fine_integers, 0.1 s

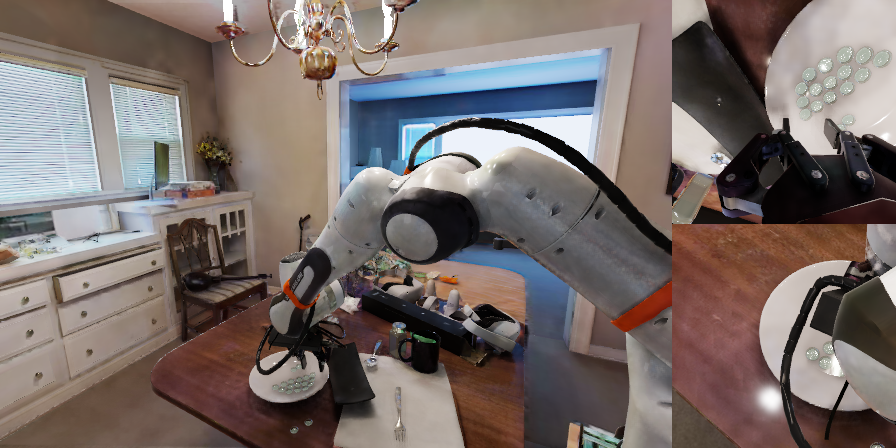R 681 -85 44, 1 -19 -98, 93 35 -6, 50. Camera 123 515 621, 61 -77 -20, -78 -62 0
68122,-8518,4378,17140,24849,-2334,4954

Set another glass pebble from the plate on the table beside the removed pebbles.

69036,-8348,4528,17167,24715,-2746,4904
